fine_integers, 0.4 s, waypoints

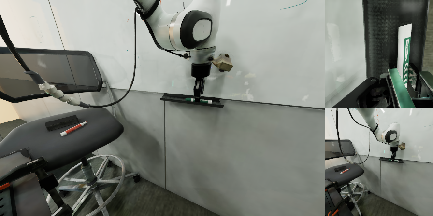R 738 -171 154, 26 6 -96, -94 -19 -27, 24. Camera 249 -316 302, 75 55 -38, 59 -81 -2
73766,-17082,15362,-22602,18457,-2431,2380

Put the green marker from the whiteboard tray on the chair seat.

73906,-17159,14979,-22581,18431,-2543,2376
